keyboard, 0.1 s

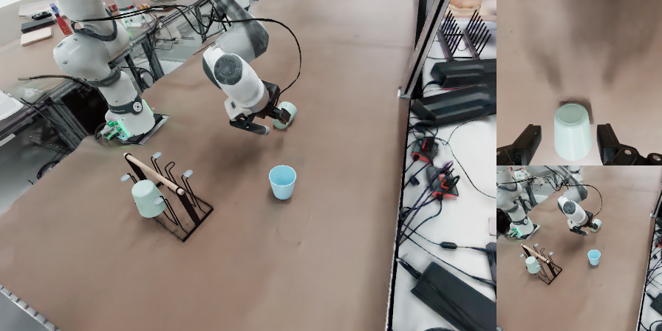R 22 567 722, 28 82 51, -87 -1 49, 63. Camera 648, -9 74 67, 99 12 0

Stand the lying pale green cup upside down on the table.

> a1
